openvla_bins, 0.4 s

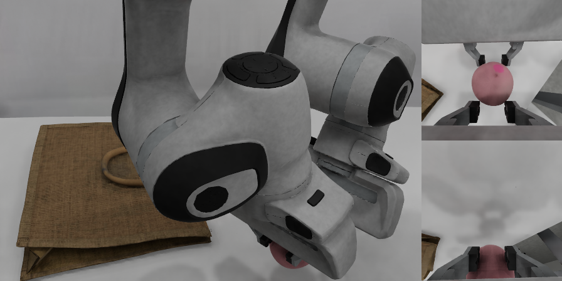R 148 132 631, -37 92 9, 72 35 -60, 33. L 92 142 575, 17 73 66, 71 37 -60, 34. Camera 516, 0 -86 -52

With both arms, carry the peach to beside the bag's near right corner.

128 134 131 128 128 128 109 128 134 131 127 127 128 112
